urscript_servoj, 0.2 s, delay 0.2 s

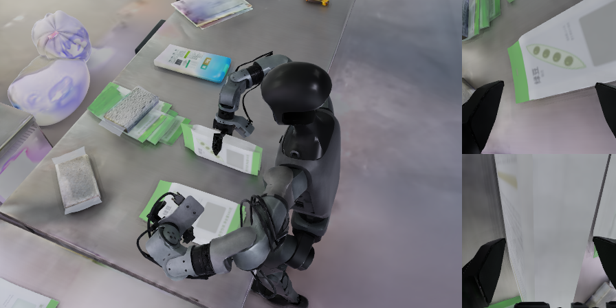R joints -84 -55 65 -2 -11 -40 63, 248 -27 92, -2 38 -92, -3 92 38, 81. L joints -85 109 -97 23 -57 -60 -74, 229 267 162, 28 -65 -70, -86 16 -49, 81. Camera -53 554 950, 25 -53 -81, -91 -42 0
servoj([-1.4721, -0.9520, 1.1373, -0.0328, -0.1972, -0.6952, 1.0962]) # right
rq_move(3) # right
servoj([-1.4776, 1.9037, -1.6891, 0.4058, -0.9914, -1.0398, -1.2969]) # left
rq_move(2) # left

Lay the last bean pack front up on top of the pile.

servoj([-1.4632, -0.9517, 1.1390, -0.0345, -0.2173, -0.6844, 1.0892]) # right
rq_move(1) # right
rq_move(0) # left
